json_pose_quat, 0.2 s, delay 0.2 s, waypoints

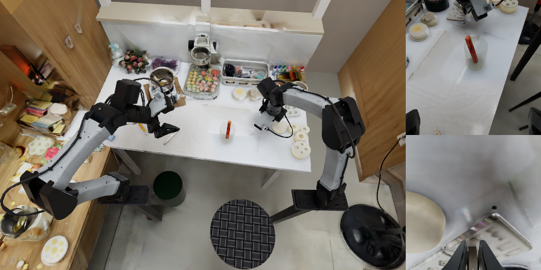R 369 -233 45, 22 -13 -97, 60 80 3, 11. L 217 180 265, 25 -78 -58, -95 -30 0, 87. Camera -192 50 933, 46 3 -89, 3 -100 -2
{"right": {"position": [0.369, -0.233, 0.045], "rotation": [0.125, 0.315, 0.940, -0.028], "gripper": 0.011}, "left": {"position": [0.217, 0.180, 0.265], "rotation": [0.272, 0.716, -0.526, 0.371], "gripper": 0.087}}

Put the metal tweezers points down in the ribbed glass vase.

{"right": {"position": [0.340, -0.194, 0.115], "rotation": [-0.017, 0.383, 0.918, 0.104], "gripper": 0.000}, "left": {"position": [0.217, 0.179, 0.265], "rotation": [0.272, 0.717, -0.525, 0.370], "gripper": 0.088}}
